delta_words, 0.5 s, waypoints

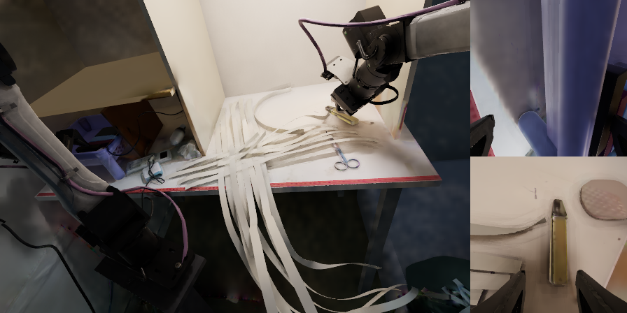R 208 351 551, -9 78 62, 88 -23 42, 40. L -516 339 505, 11 81 58, 14 -59 80, 90. Camera 422, -15 63 76, 97 23 0

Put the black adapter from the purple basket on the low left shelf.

R right 0 tipaway 0 close 1 L left 64 down 8 near 6 tipnear 3
